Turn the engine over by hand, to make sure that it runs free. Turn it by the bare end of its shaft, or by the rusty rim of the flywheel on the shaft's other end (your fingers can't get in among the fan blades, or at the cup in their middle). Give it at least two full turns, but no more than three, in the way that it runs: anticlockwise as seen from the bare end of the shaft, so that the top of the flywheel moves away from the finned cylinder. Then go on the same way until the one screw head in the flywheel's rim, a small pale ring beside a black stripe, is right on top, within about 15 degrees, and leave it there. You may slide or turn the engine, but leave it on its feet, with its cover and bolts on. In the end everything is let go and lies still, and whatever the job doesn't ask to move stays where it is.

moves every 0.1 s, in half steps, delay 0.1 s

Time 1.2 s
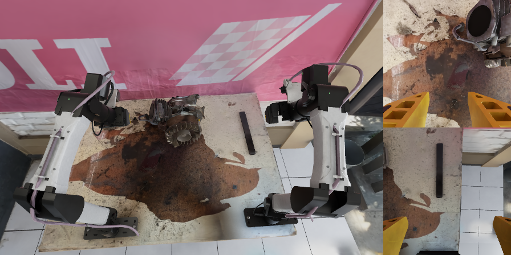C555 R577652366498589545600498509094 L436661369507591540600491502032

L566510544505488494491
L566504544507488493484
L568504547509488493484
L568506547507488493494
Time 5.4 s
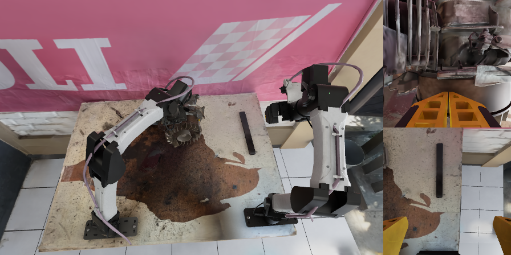C555 R577652366498589545600498509094 L483684390504591542599490511000

L570508501494502479500
L568516498494500479500
L570524501494502477500
L549504497493502485500
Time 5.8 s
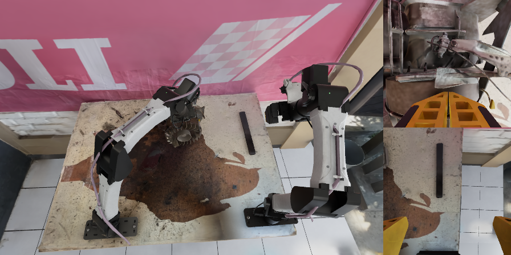C555 R577652366498589545600498509094 L494683392513589544597480511000

L527478492490502495500
L481470488491500505500
L451472487497500508500
L427484483497500514500
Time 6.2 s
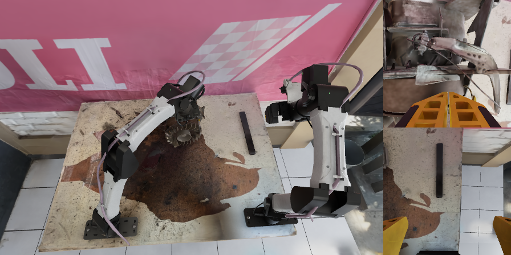C555 R577652366498589545600498509094 L496681391513590541597481511000

L429482481497502514500
L427482485501502514500
L433490486501502512500
L437498484499502514500
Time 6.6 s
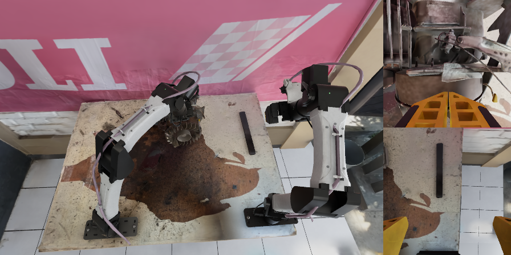C555 R577652366498589545600498509094 L487682389507592539599488512000

L443498487501502512500
L451496487501502510500
L457494488501502508500
L459490490501502506500
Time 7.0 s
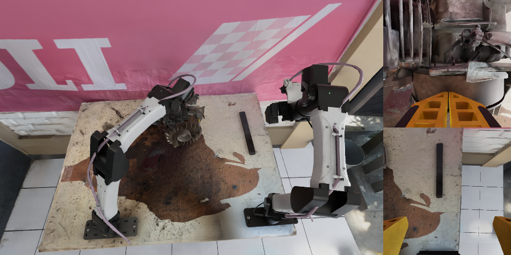C555 R577652366498589545600498509094 L482684389503593538599493511000

L461492490
L461492490501500506500
L461492488501500506500
L467490489
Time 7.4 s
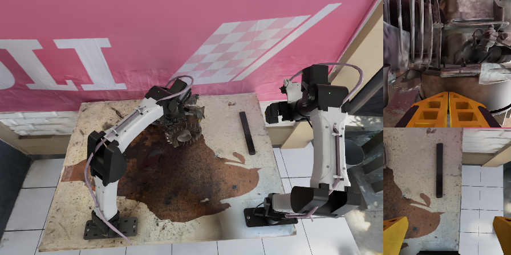C555 R577652366498589545600498509094 L479685388501593538599495511000

L471488489
L477486492
L479486490
L479486490
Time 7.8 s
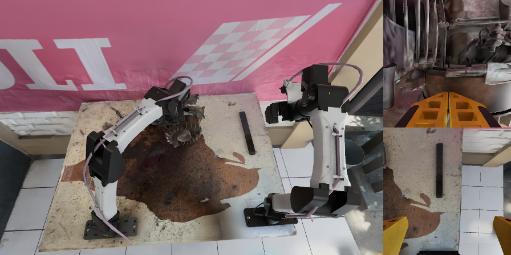C555 R577652366498589545600498509094 L478685388500593538599495511000

L479488490
L482488494
L488492497
L494500497
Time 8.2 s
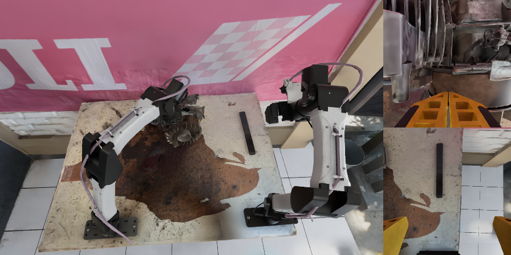C555 R577652366498589545600498509094 L476683388500592539599495511000

L498504498
L498504498
hold
hold
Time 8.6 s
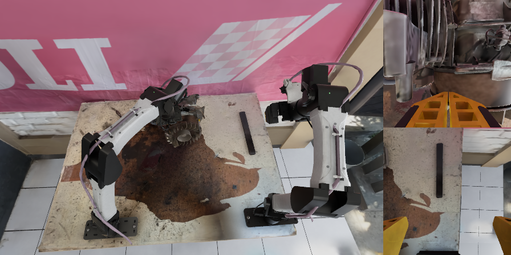C555 R577652366498589545600498509094 L475683387500592539599496511000

hold
hold
L513526495
L527552490500500502500
L537540493498500498500
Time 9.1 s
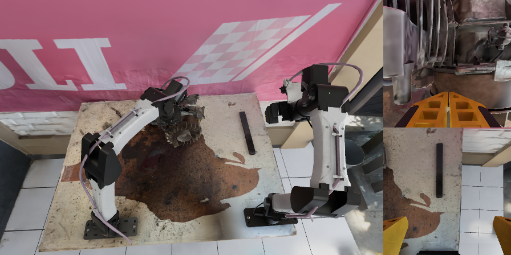C555 R577652366498589545600498509094 L475686388499592539599496511000

L545514496499500494500
L556506501499500486500
L570502505498502482500
L580504508498502480500
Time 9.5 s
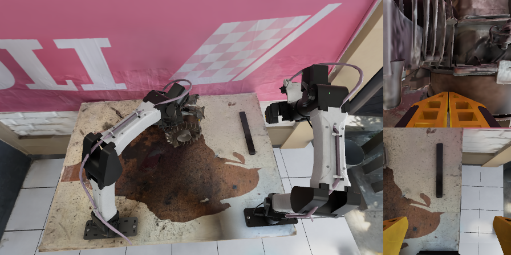C555 R577652366498589545600498509094 L478685388500591541599494512000

L579510510496502478500
L574518507496502480500
L570524507494502481500
L564524504493504485500
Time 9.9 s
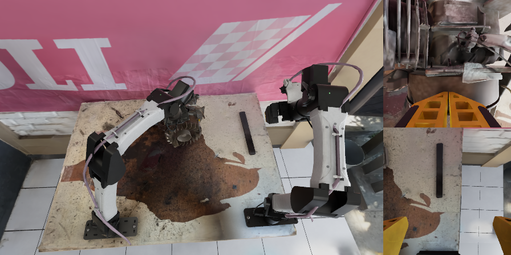C555 R577652366498589545600498509094 L484683389507590543598487512000

L554526503493504487500
L550530501493504489500
L550532501491504489500
L550534501491504489500
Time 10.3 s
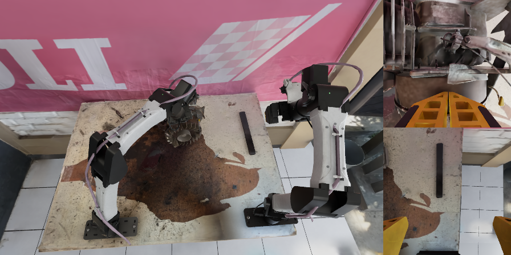C555 R577652366498589545600498509094 L488683390511589544598483512000

L552536501491504489500
L554538499491504489500
L548538499491504491500
L541536496491504493500
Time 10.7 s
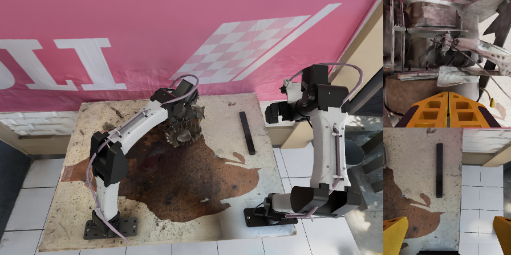C555 R577652366498589545600498509094 L491683391514588545597479512000

L535536495490504495500
L535536495490504497500
L533536495490504497500
L533536495490504497500
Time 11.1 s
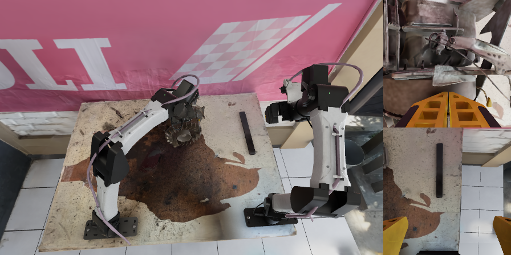C555 R577652366498589545600498509094 L492683391515588545597478511000

L525534494490504497500
L515532493490502499500
L511530493490502501500
L507530493492502501500
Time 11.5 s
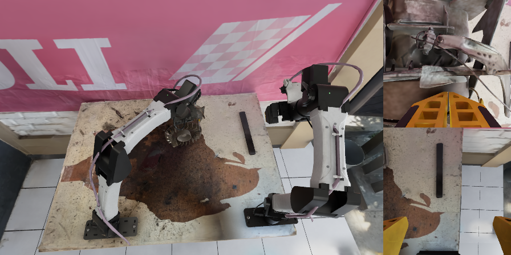C555 R577652366498589545600498509094 L495684392517588544596476511000

L503526494492502503500
L497524492491500505500
L495522493493500505500
L490520495495500506500
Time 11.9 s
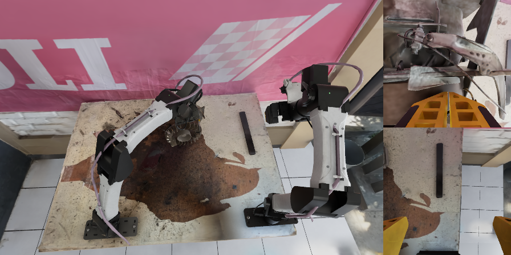C555 R577652366498589545600498509094 L497685392519588543596474510000

L491518493495500506500
L489518493495500506500
L491518493495500506500
L491518493495500506500
L491518493495500506500
L491518493495500506500
L490518495495500506500
L491518493495500506500
L492486495495500508500
L494452497495500510500
L468450497499500514500
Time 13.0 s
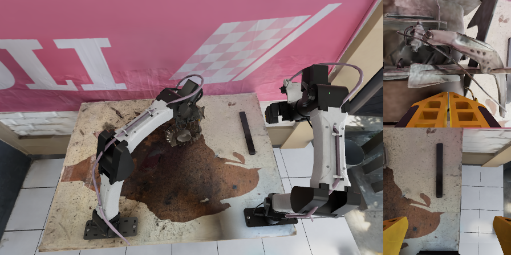C555 R577652366498589545600498509094 L496685390515591538597479511000

L442448503507498513500
L415446502511498515500
L422446501513498513500
L407464505512496517500
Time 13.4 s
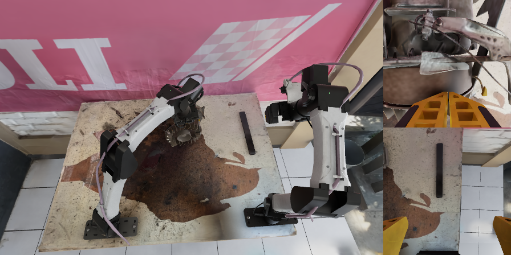C555 R577652366498589545600498509094 L493684387512593534598483510000

L397480506514496521500
L387494503512496525500
L409492509512496521500
L447514511512498517500
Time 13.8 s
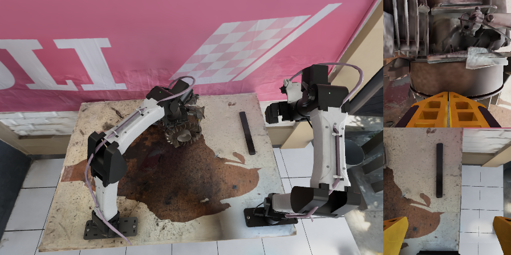C555 R577652366498589545600498509094 L480685385504594533599492511000

L483532510513498513500
L509528511512500505500
L529526511508500499500
L549514511507502489500
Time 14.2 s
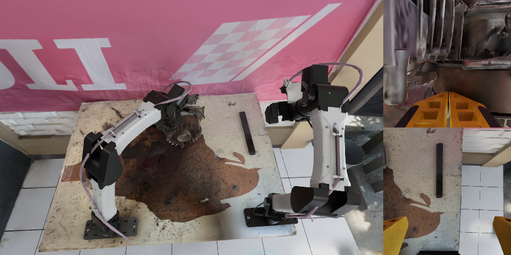C555 R577652366498589545600498509094 L474688385495593537599501513000

L565506512506504480500
L575506513504504476500
L587504514503504470500
L595504513503506468500
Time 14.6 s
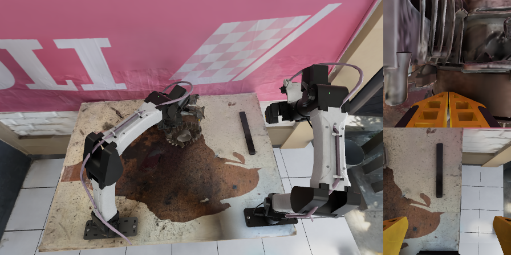C555 R577652366498589545600498509094 L475687387493591540599501515000

L604506508499510464500
L608512504497512464500
L606518502495512463500
L593528497491512467500
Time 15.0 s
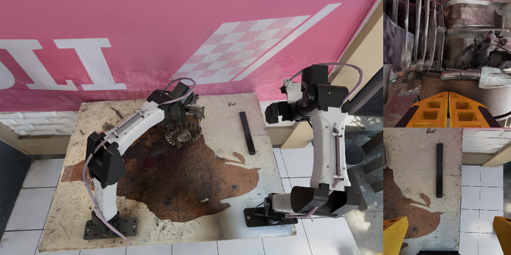C555 R577652366498589545600498509094 L483684390502589546598490515000

L565536492488510479500
L543542488485508487500
L531544489485506491500
L529544489487504493500
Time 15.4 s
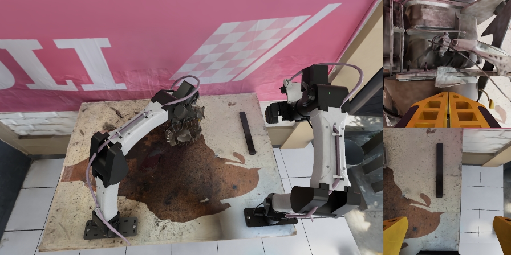C555 R577652366498589545600498509094 L491683392514587547597478512000

L527544489486504495500
L519544488486504497500
L511542487488504501500
L503540486488502503500
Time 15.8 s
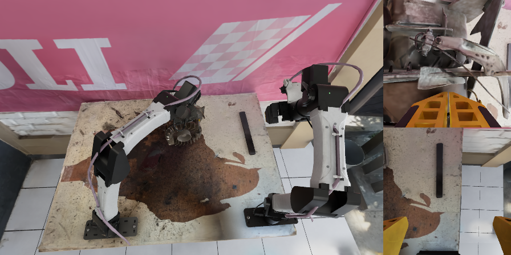C555 R577652366498589545600498509094 L495684392518587547596474511000

L499538486487502505500
L501538486487502505500
L501538486487502505500
L499538486489502505500
L497538486489502505500
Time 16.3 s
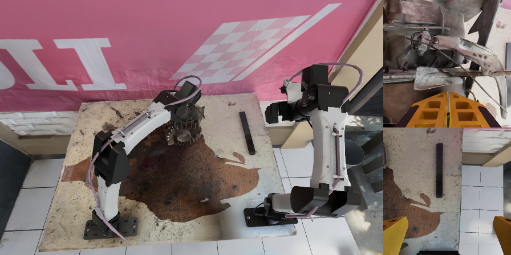C555 R577652366498589545600498509094 L496684392519587546596474511000

L495538485489502505500
L495538485487502505500
L495538485487502505500
L495538485489502505500
L495538485489502505500
L495538485487502505500
L500500500500500500500
hold
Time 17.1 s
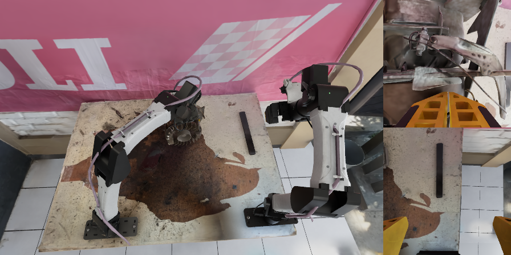C555 R577652366498589545600498509094 L496684392519586546596473510000

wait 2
L510478497493500505500
L519454494487500509500
L490448495493500511500
L458442502505500507500
L445440505512498505500
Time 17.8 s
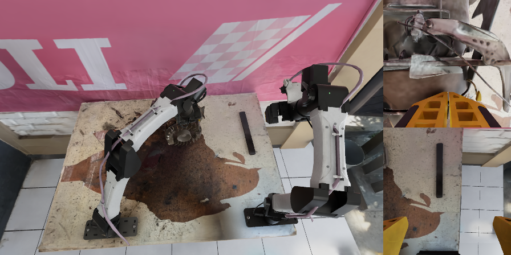C555 R577652366498589545600498509094 L497685389512593535598483512000

L422444499511500509500
L398450498513498513500
L395454502513496515500
L399476507514496519500
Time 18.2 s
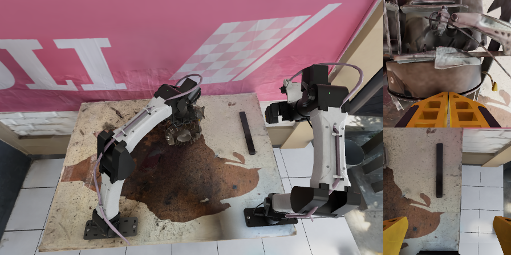C555 R577652366498589545600498509094 L489683386509594533599487510000

L403494507514498521500
L413496508514498519500
L455512508513498515500
L500526504513500509500
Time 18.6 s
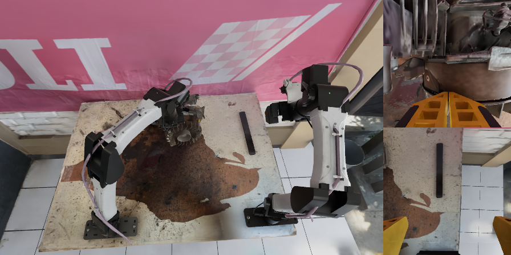C555 R577652366498589545600498509094 L476687384500594533599496511000

L524532506512500503500
L550520507511502491500
L576512507508502479500
L588514508505504472500
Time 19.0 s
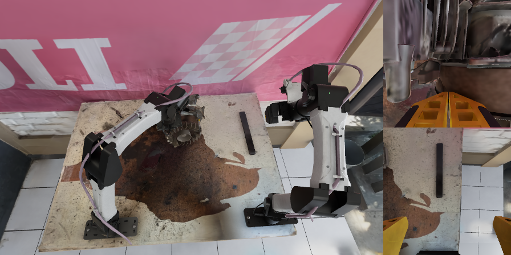C555 R577652366498589545600498509094 L473689385492592538599503513000

L598514509501504466500
L610516510500508460500
L622518509498510456500
L630526504494514453500
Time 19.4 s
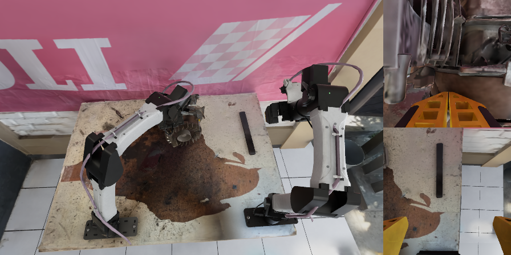C555 R577652366498589545600498509094 L474688386490591540598503518000

L500500500500500500500
L500500500500500500500
L524482524513502485500
L520482522513502487500
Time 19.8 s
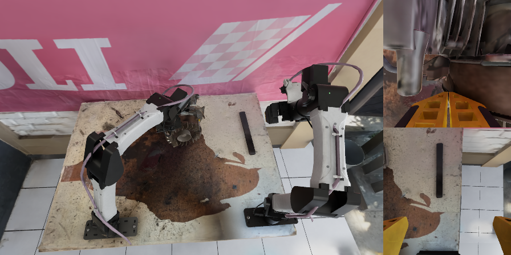C555 R577652366498589545600498509094 L471690384486592537598508518000

L518484518511502487500
L519484516509502489500
L519486516509502489500
L519486516509502489500
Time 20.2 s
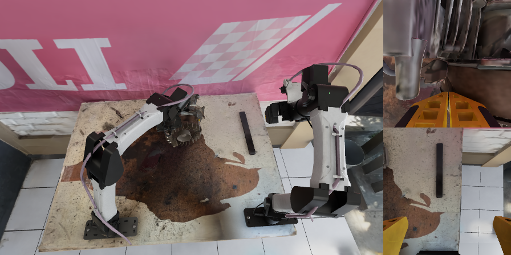C555 R577652366498589545600498509094 L471690384486592537598507518000

L521466516510504483500
L525448516510506479500
L532438521513510473500
L540428526515512469500
L542430528515510471500
L539432530517510473500
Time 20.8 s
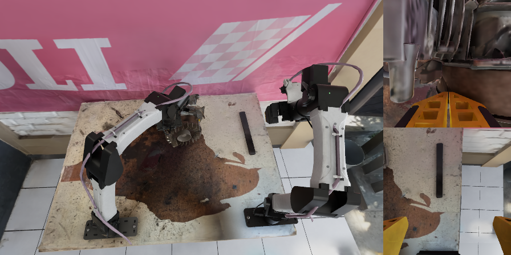C555 R577652366498589545600498509094 L473688385493593536599502516000

L533440529516508477500
L531444531516508479500
L529446529518506480500
L524448526516506481500
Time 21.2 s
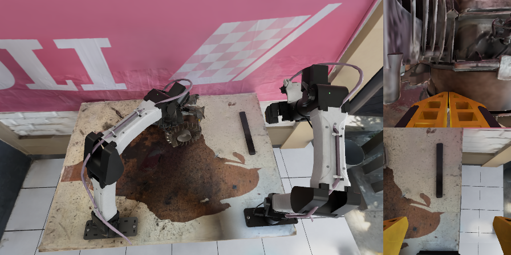C555 R577652366498589545600498509094 L477686387499593537599496513000

L522450522516504483500
L520450520515504485500
L520452520515504485500
L520452522515504485500
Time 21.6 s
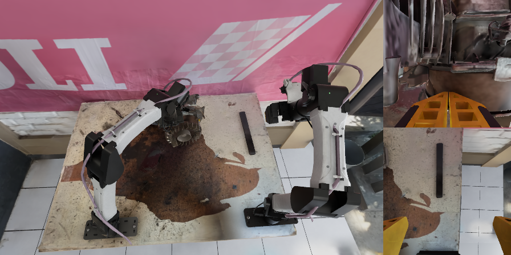C555 R577652366498589545600498509094 L478686388501592538599494512000

L515456515513502489500
L511458513511502489500
L501466508511500495500
L495474506508500499500
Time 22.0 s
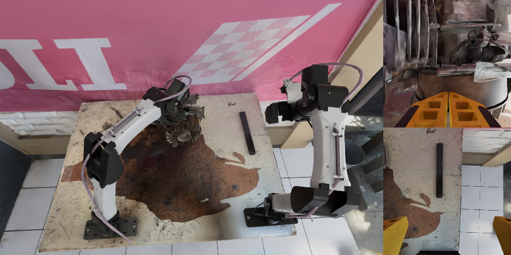C555 R577652366498589545600498509094 L481684389507591540599488510000

L491476505508498501500
L492476503506498501500
L492478503506498501500
L492482501
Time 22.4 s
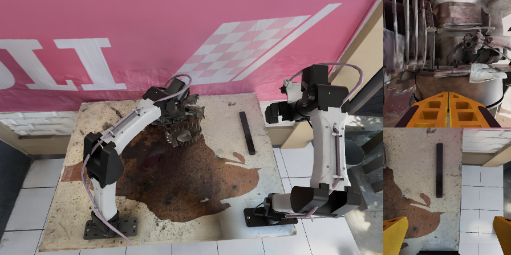C555 R577652366498589545600498509094 L481682389508591541599487510000

L490488499
L492490499
L494496499
hold
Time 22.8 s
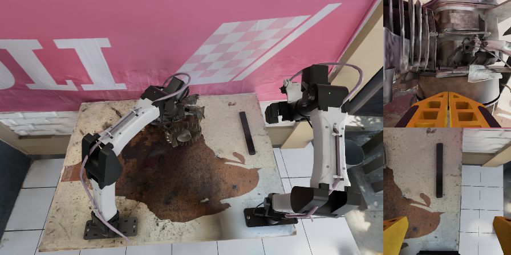C555 R577652366498589545600498509094 L480680390507590543599487510000

L498504498
L500504498
L500504498
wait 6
L501526492494500495500
L503548484491498491500
L522560478489500491500
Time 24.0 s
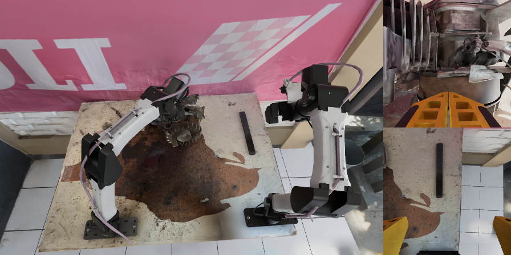C555 R577652366498589545600498509094 L480682389507590543599487510000

L541558474491500493500
L548544482493498491500
L556548481491500491500
L558550485489502489500
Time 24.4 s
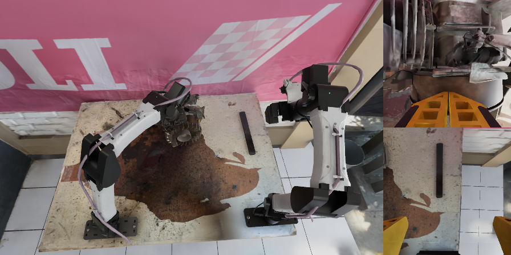C555 R577652366498589545600498509094 L483684389509589546598484512000

L559552490487504489500
L559556492485504489500
L563560494485504489500
L567564496483506488500
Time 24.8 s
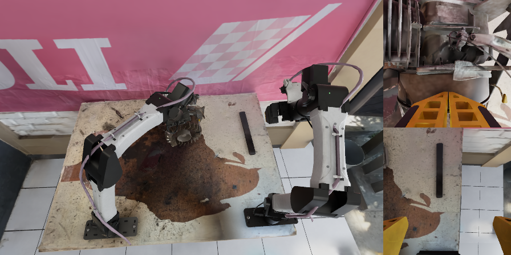C555 R577652366498589545600498509094 L487683389512587548597480512000

L567570496483506488500
L564530502483504490500
L562490508480504494500
L550488507484504495500
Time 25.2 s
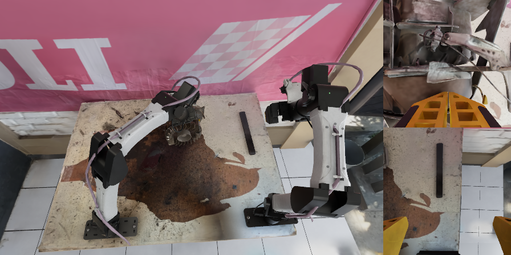C555 R577652366498589545600498509094 L494683390515589542597478512000

L541494508495502491500
L524514500495502493500
L520528498492500497500
L518530498492502497500
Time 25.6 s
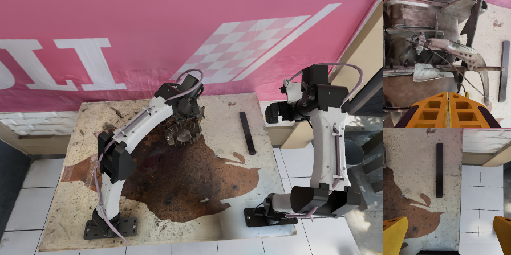C555 R577652366498589545600498509094 L497678391518588543596475511000

L518530498492500497500
L516526498494502499500
L512518499
L508506501
